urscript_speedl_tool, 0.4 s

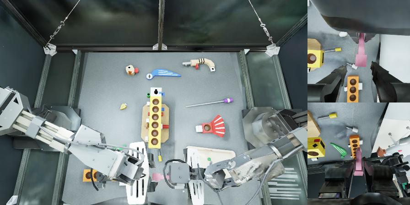R 53 630 -44, -66 74 -10, 0 -13 -99, 11. L -4 589 -34, 31 94 -14, 3 -16 -99, 38. Camera 828, 0 95 32, 100 0 0

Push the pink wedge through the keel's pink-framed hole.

speedl(in_tool([-0.001, 0.000, 0.000, 0.00, 0.00, 0.00]), a=5) # right
rq_move(255) # right
speedl(in_tool([0.000, -0.001, 0.000, 0.00, 0.00, 0.00]), a=5) # left
rq_move(90) # left
